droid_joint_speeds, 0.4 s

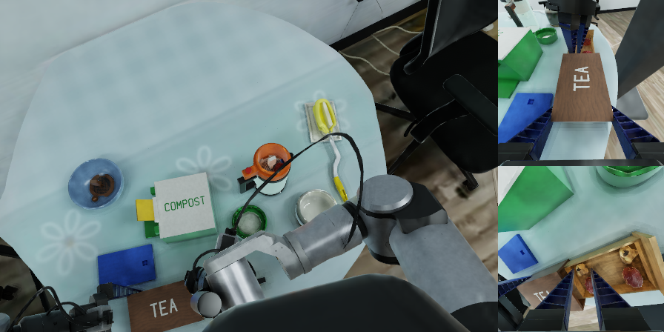R joints -65 -20 84 -109 -42 75 43, 218 84 21, 18 22 -96, -42 -86 -27, 34. L joints -41 82 -97 -90 1 -44 64, 195 238 21, 2 -82 -57, -100 -3 0, 92. Camera 148 7 867, 37 -9 -92, -23 -97 0

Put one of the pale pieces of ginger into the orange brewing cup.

[-0.02, -0.02, -0.02, -0.07, -0.03, 0.04, 0.03, 0.91, 0.00, 0.00, 0.00, 0.00, 0.00, 0.00, 0.00, 0.24]
